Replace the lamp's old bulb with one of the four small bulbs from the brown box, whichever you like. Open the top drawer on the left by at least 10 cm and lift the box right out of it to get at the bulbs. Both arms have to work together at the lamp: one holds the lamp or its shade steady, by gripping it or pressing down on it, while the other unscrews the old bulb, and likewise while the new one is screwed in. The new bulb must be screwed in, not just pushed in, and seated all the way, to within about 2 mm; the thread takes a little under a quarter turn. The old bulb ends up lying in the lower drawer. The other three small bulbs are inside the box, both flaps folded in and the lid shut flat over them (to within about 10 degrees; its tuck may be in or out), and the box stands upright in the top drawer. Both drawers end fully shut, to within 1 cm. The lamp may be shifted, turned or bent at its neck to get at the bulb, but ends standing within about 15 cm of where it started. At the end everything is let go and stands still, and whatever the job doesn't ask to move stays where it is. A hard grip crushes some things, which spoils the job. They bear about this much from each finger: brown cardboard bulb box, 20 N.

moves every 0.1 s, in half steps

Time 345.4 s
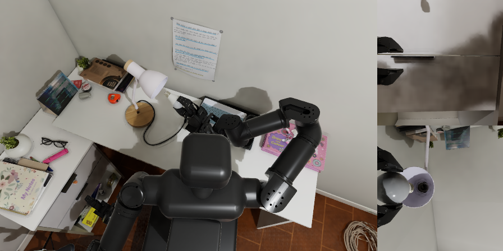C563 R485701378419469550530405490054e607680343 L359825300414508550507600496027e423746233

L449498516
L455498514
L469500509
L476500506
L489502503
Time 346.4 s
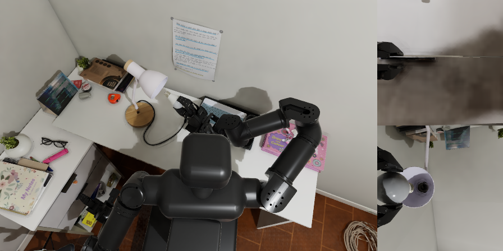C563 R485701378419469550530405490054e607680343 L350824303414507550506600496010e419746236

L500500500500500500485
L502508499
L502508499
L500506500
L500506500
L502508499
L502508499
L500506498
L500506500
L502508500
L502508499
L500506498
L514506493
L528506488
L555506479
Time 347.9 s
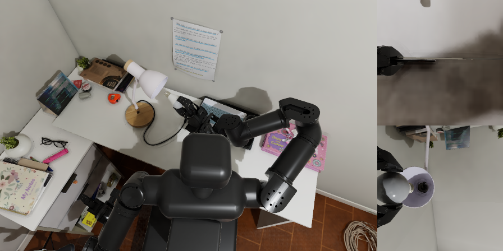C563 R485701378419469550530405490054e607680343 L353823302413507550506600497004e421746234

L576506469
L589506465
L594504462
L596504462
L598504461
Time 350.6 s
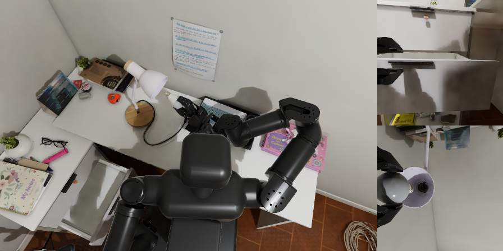C563 R485701378419469550530405490054e607680343 L406820282420525555523597490028e433730219

L515462516489520454500
L518454517488522448500
L518452519487524445500
L515446522485526445500
L514444526485526445500
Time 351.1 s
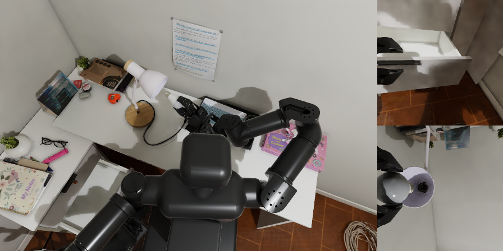C563 R485701378419469550530405490054e607680343 L411811286455564562562572470028e410698224

R492510490494494499490 L511438538482528448507
R486518482488488497490 L507434545481532452507
R473532467481480495490 L505422561478536455508
R465542458477474492490 L501416568475538459505
R454550451471470491490 L503404585477540469507e528394552
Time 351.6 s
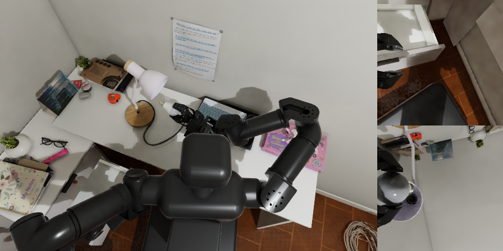C563 R479707370411480540526404509054e606681344 L414794298505587550573531439038e403664243

R446552451469468490490 L501398593477542476505
R440550452469468492490 L508394599479542484508
R437548455471470493490 L506394598481540495505
R435548457471470493490 L513392590483538502507
R433546456469468492490e451542531 L516390586484536508505
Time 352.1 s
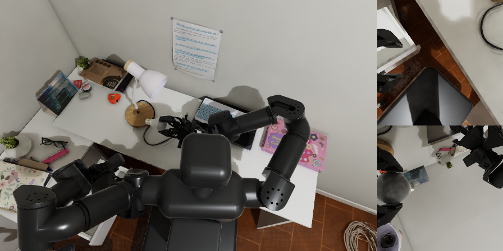C563 R464720358402495517511409540054e597686349 L417768319528593525552508415048e410648252

R433542456468466494490e447550530 L519390581486532513507
R431538456468468496490 L524388578487532517505e527466523
R435536457470470497490 L528386569489530520505e532468520
R441532456472470497490 L530380569492528523500
R456524468480478499490 L534382560492526525500
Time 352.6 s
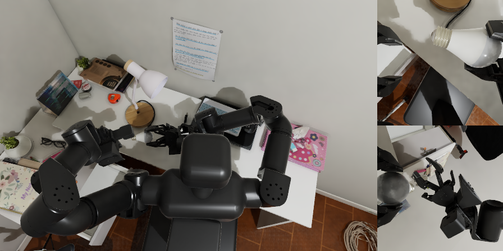C563 R449729347400501490493422562054e584696355 L424740335518598507530501404055e419638259

R468516480485484500490e471548507 L538382555491524527500
R482508489494492500490e489538501 L536396546494520523500e533478518
R493500496 L532410539495518519500e517488515
R497498497 L526434527497514512500
L517454521500508510500
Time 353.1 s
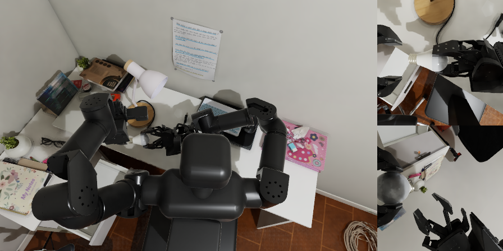C563 R446730346401500485490425565054e581702356 L432718343503600499515499401055e428633263

L510478511
Re504510499 L503492505
Re504510499
hold
hold
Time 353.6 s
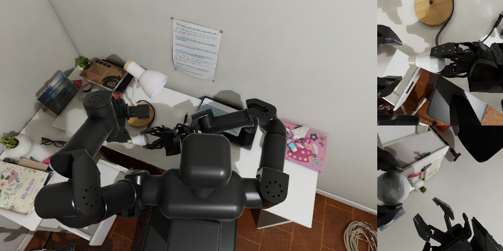C563 R446730345401500485490425565054e581703356 L432716344501600499515499401055e430632264

hold
L502512500
L504526501
L509546498500504500496
L511556497
L510556494500502502492
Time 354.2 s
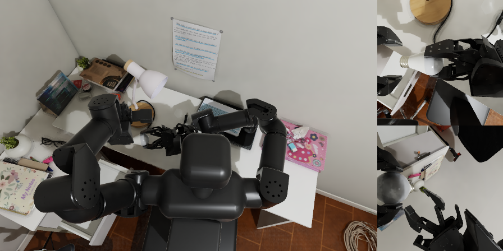C563 R446730345401500485490425565054e581703356 L434724345501600501513500401053e429631267

L505552495500502502494
L503542495498502500492e484502525
L503534497498500500495
L500518498
L500506498
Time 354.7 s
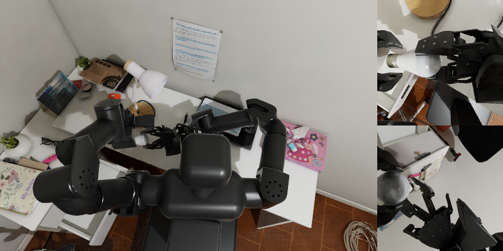C563 R446730345401500485490425565054e581703356 L434733344500600500513500401044e427631272

L500502500
L502502500
L502500499500500500469
L500500500500500500469
L500500500500500500478
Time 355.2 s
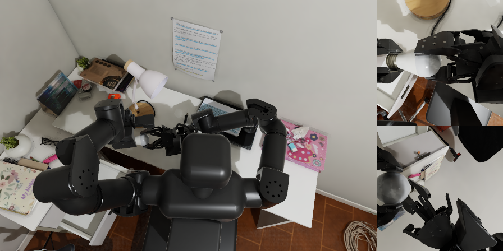C563 R446730345401500485490425565054e581703356 L434733344500600500513500401024e427631272

L500500500500500500489
L500500500500500500489
L500500500500500500489
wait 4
R500500500498500500515
R500500500498500500515
R502500500500500500512
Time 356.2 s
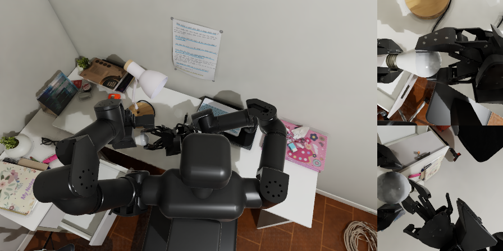C563 R446730345401500485490425566065e581703356 L434733344500600500513500401024e427631272

hold
hold
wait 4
R516500502
R530500503
R553500511502502499500 L487506495500502498490
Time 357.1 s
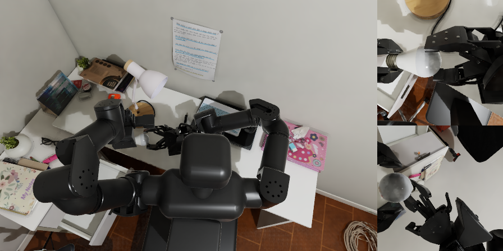C563 R450730346401500485490425565067e586702354 L434733344500600500513500401024e426632272

R568498517503504497500 L475510492501504496490
R581492531509510490500 L465522483502506492490
R583488537514516485500 L458532479502506490490
R587480540518520484505e592454455 L445554472505508487490
R587480540518520484500e590460446 L436570468506512485490
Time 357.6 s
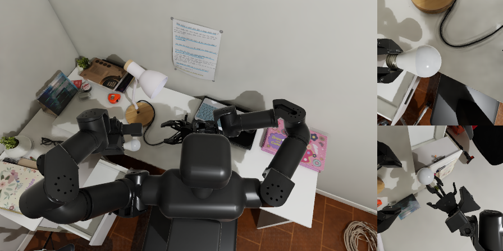C563 R470728354401511497489420559069e605694346 L422742340506600504504503400024e414639266

R587478540518520486509 L431586462506512483490
R585478540518522484506 L427592463506510485490
R587480540519522482510 L426598465504508491490
R587480540518522484507 L428602468503508495490e440560500
R586480542518524484510 L429606470503508497490e441564506
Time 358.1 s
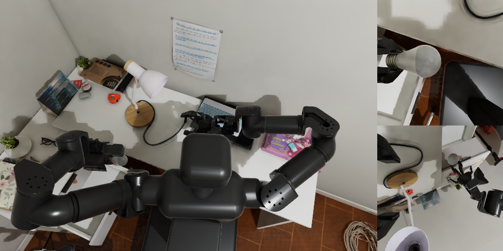C563 R492724364405524519487414549082e623686330 L405765332514599508492509401024e399653265

R587480540518524484507 L432606477504506499490
R587478538518522484511 L434608477502504507490
R587478540518522486507 L435610478500504510490
R587478540518524486510 L440612483499504512490
R587480538516524485507 L439616487498502516490e456576534
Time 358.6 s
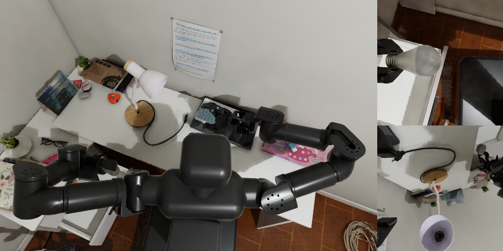C563 R511721373414532539483409539095e635686313 L390790329509599510486511402024e388666272

R587478538516524485507 L449618491498502518490e458584535
R589478541517524488500 L456618495498500518490
R583478537517522488500 L464620497496500517490
R580482534515520489500 L468624494492502516490
R558484525510514492500 L482626491490506508490
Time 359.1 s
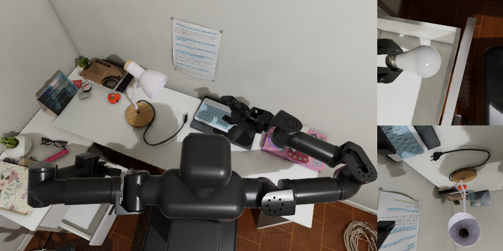C563 R532716382427535559478407529101e641693297 L380820329494600507483506402024e379689283

R541490518507510496500 L486624488490508500490
R520494511505506497500 L491608485489508493490
R509496504 L494592484490508489490
L492566490496506493490
L489550493
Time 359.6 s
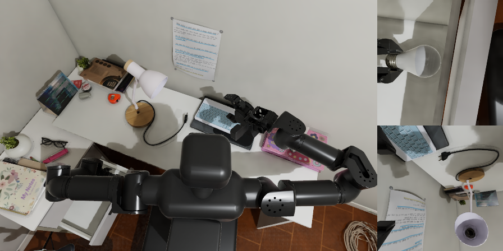C563 R537715384431535563478407528101e642695293 L380847326500600500476500403024e379712291

L493536496
L499530496
L499516498
L499506498
hold
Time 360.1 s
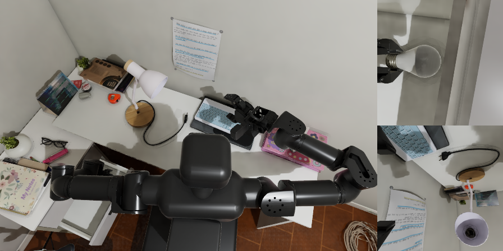C563 R538715384431535563478407528101e642695293 L379852326499600500476500403024e380716292

hold
hold
L500500498500500498523
L500500500500500498523
L498500500500500500519
